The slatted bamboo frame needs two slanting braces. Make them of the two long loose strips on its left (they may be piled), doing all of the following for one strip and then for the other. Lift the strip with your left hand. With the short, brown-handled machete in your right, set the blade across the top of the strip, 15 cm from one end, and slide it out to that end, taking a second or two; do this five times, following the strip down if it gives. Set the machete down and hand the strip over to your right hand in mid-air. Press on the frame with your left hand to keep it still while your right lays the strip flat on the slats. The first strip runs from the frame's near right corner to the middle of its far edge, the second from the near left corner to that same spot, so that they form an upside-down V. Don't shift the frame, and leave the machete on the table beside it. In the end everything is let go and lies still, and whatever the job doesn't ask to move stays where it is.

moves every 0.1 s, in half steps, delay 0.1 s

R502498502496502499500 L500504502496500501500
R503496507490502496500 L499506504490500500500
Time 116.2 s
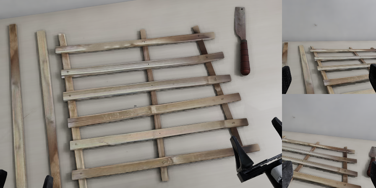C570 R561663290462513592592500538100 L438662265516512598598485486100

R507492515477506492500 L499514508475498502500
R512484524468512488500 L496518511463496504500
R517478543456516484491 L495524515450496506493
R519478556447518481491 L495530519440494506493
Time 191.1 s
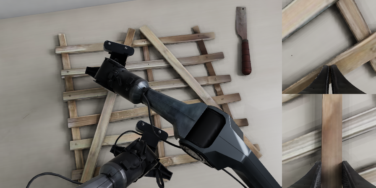C570 R481713340500593536596510475026 L499713277504600507590500457004

R494514499 L503510494
R494514499 L503510494
R494514499 L503510494
R496514499 L501510494
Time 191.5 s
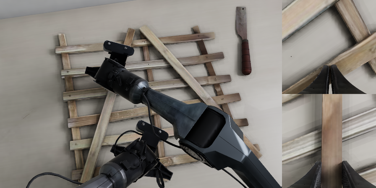C570 R481713340499593536596510475026 L499713277504600507590499456004

R496514499 L501510494
R496512499 L501510494
R498512498 L501510494
R500512498 L501510494
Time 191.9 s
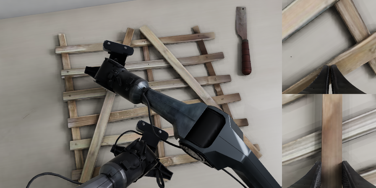C570 R480713340498593537596511475026 L499713277504600507590499456004

R500510498500502502517 L501510494
R500510498498502502517 L501510494
R500510498498500500514 L501508494
R502496498 L501508494
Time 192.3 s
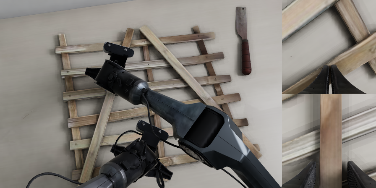C570 R480715340498593537596512475041 L499713277504600507590499456004

R503494496 L501510494
R503496496 L501510494
R502496498 L501508494
R502492498 L501510494
R500490500 L501510494
R500462500 L501502494
R500436500 L501494494
R519414495504496501500 L501464494
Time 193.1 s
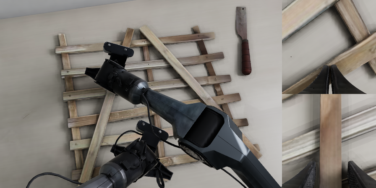C570 R480714340499594535596511474041 L499713277504600507590499456004

R538396492508490501500 L499434494
R576406483514482500506 L464416496507494497509
R609426478518474499506 L433408501517490495509
R634444478523470498506 L390422501526484492518
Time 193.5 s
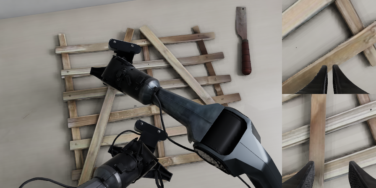C570 R488702334499594535598509480045 L497705275505600508590499457009

R641452482525468496500 L363436509532480491514
R637450481525466496505 L354444511536478490520
R634448478525466496500 L356446514537478488514
R634448476525464496500 L358444514537478488520
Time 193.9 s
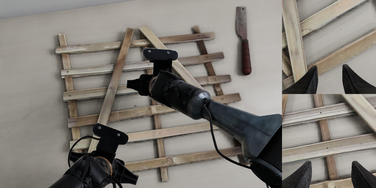C570 R510698329497591541600506494051 L478696275507598521594500465032

R634450474525464496500 L356444512539480488514
R632454474525464496505 L372450510534484490516
R628456475523466496505 L389456509532486493510
R609460480521470496500 L436468507519492495505
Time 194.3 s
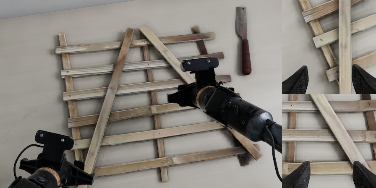C570 R537691322491587549599502514056 L452688276510590542598500479058

R589464481519474497500 L471480505513498496500
R559470488514482500500 L493486503507500497500
R538476494512486500500 L499490504
R518480503510492502500 L499490504
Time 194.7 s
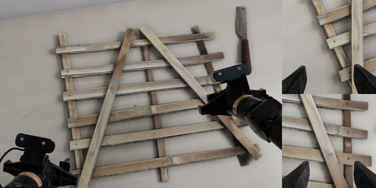C570 R551688318486584552596499527057 L446686276510588547598499480060

R507482507510496504500 L499490504
R500484510510498504500 L499492504
R500484510510500504500 L499494504
R500484510508500503500 L500496502
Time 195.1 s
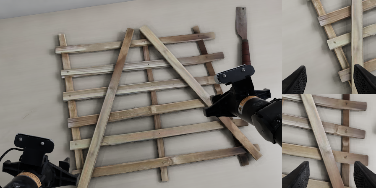C570 R553687317485584552596499529057 L446685276510587548598499481060

R501484508508500501500
R499488508506500501500
R499492506
R499494504
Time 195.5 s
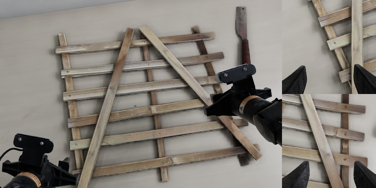C570 R553686318484583554596500529057 L446685277510587548598499481060

R500496502
hold
hold
hold
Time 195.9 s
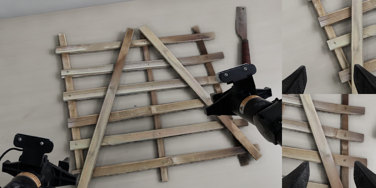C570 R553685318484582555596499529057 L446685277510587548598499481060

hold
hold
hold
hold
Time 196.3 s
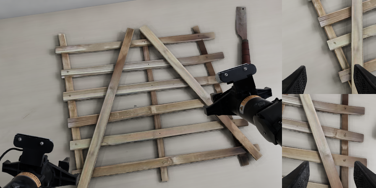C570 R553685318484582555596499529057 L446685277510587548598499481060

hold
hold
hold
hold
